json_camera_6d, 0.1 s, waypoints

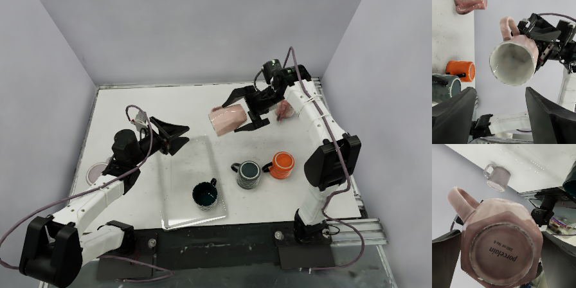R 57 -90 801, -65 34 68, 43 90 -4, 82. L -105 -35 791, 71 -55 44, 10 -54 -83, 57. Camera 919, -1 -51 -86
{"right": {"position": [0.057, -0.090, 0.801], "rotation": [0.621, -0.270, 0.736, 0.435, 0.900, -0.037], "gripper": 0.082}, "left": {"position": [-0.105, -0.035, 0.791], "rotation": [-0.699, -0.637, 0.325, 0.104, -0.541, -0.835], "gripper": 0.057}}

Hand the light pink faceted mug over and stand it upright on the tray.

{"right": {"position": [0.036, -0.111, 0.773], "rotation": [0.500, -0.207, 0.841, 0.350, 0.936, 0.022], "gripper": 0.041}, "left": {"position": [-0.096, -0.041, 0.793], "rotation": [-0.692, -0.629, 0.355, 0.046, -0.528, -0.848], "gripper": 0.057}}
